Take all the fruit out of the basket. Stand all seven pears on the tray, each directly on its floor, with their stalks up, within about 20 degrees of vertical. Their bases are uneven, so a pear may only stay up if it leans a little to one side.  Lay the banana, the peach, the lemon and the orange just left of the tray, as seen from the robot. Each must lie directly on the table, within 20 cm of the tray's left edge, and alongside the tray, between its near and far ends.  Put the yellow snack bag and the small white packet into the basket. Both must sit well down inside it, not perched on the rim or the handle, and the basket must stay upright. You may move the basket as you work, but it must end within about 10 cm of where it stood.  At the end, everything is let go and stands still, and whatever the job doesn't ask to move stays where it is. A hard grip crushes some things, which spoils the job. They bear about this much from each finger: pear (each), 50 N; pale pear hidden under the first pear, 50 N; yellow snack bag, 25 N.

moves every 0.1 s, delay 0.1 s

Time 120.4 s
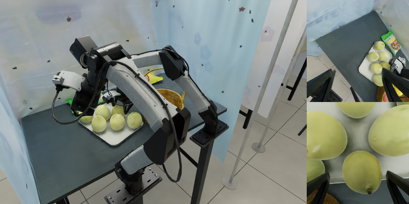C535 R453664466481597482426498568097 L440602388447580529508471595086

R499418522499516511500 L524522528488526505500
R501419530497522513500 L523520529489525505500
R513421538496526514500 L525520531490526506500
R523423541495528514500 L527521532490526506500
R539427536494529512500 L530524534490527507500
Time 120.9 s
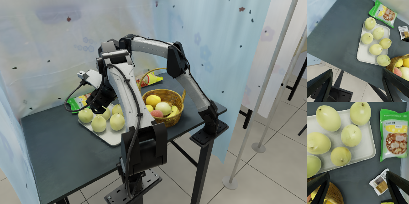C535 R450638480463592491444485582097 L454611401459583538548484586086

R548426531495529512500 L531525535489527507500
R560431522495529511500 L534527537489527508500
R568439516494529509500 L537527538489527509500
R574452510494530507500 L540529538490528509500
R574460508494531506500 L542530539490528510500
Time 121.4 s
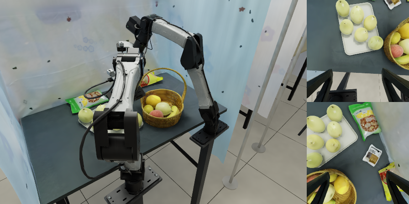C535 R470614495452587505480483597097 L471622415471587539580499561086

R576468504494533506500 L544531539490528510500
R576470503496535506500 L546534541490529511500
R576474500497536506500 L545538543490529511500
R575476499498536506500 L544539545490529511500
R573480497499536505500 L539538546490526511500
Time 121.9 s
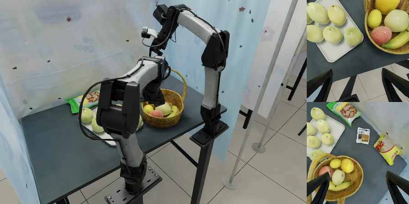C535 R500603498452585521523489597097 L491637430477591534596515524086

R571484495499536505500 L536536548491524510500
R568488493500536505500 L527529544494519508500
R567490491500536505500 L520525538495515506500
R565491490501537506500 L513519529496512505500
R564492489502537506500 L510515524496510504500
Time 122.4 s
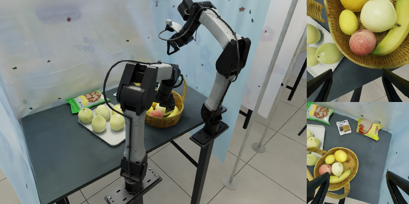C535 R527596497461582541563491577097 L503652446476593528597526497086

R562494488502536506500 L507512518496508504500
R560495488503536506500 L505511515496506503500
R557496487503536505500 L503510511496504503500
R555498486503536505500 L502510508497503503500
R550498487504534505500 L501507505497502502500
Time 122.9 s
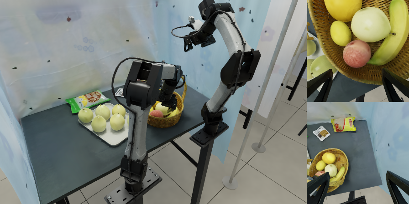C535 R550593493478579557591496541097 L506656452476593528595528489086

R547499487504532504500 L499505503497502502500
R539500489504526503500 L499503502498502502500
R532500490503522503500 L499504501498501502500
R524501492503517502500 L499504500498501502500
R519501493503514501500 L499504500
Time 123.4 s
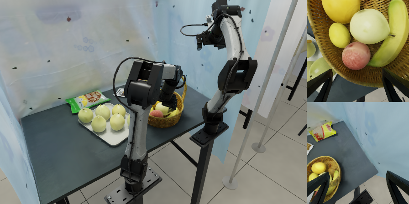C535 R566593490496577564600499507097 L506657453476593527595528488086

R513501494503510501500 L499504500
R509500495503507500500 L498502500
R506499496503504500500 L498501499
R505499497503503500500 L498499499
R504499497502503500500
